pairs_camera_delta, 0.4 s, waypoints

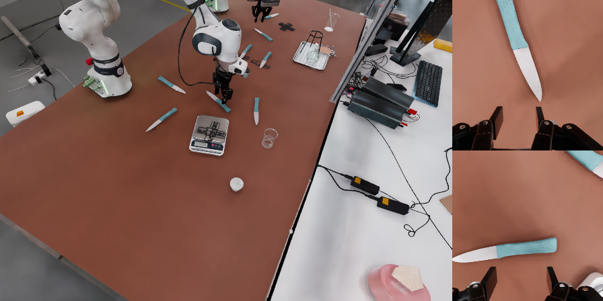R -27 -252 1154, -12 56 82, 49 75 -45, 66. L 223 -884 1650, -13 54 83, -94 19 -27, 46. Camera 848, 8 -59 -81

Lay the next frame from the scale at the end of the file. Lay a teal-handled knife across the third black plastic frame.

R: position x=-23 y=+74 z=-83 rotation rx=-4.1 ry=+19.2 rz=+23.0 grip=+1 | L: position x=+25 y=-41 z=+31 rotation rx=-5.7 ry=+20.0 rz=+23.9 grip=+1
